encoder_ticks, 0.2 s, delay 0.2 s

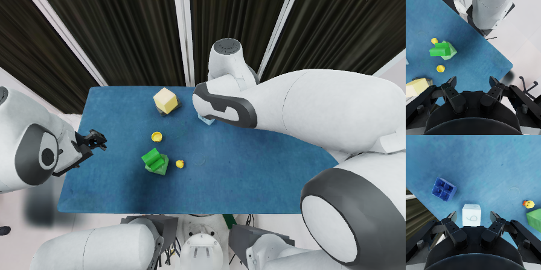R joints 9 17 18 -121 -7 137 106, 517 9 137, 0 1 -100, -87 49 0, 85. L joints 15 -51 15 -166 13 115 110, 239 391 246, -1 0 -100, -70 71 1, 85. Camera 114 21 851, 37 4 -93, 12 -99 0
2146,2237,2256,671,1969,3609,3251,85,2222,1463,2221,154,2198,3359,3298,85

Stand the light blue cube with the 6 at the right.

2179,2325,2240,756,1936,3599,3311,85,2218,1461,2225,154,2198,3359,3293,85
